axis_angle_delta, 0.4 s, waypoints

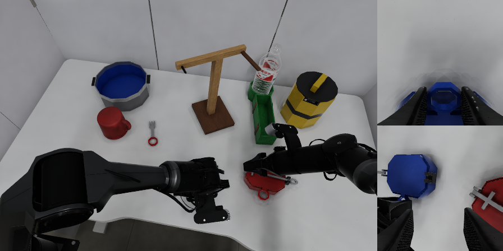R 292 -174 125, 13 60 -79, 38 -77 -52, 45. L 224 -41 36, 15 4 -99, -32 95 -1, 31. Camera 20 -46 716, 52 9 -85, 17 -98 0

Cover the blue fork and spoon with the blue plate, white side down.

right position: 0.0 0.0 0.1; rotation: -0.55 0.34 0.76 0.2; gripper: 4.6
left rotation: 0.52 -0.81 0.27 0.4; gripper: 6.2
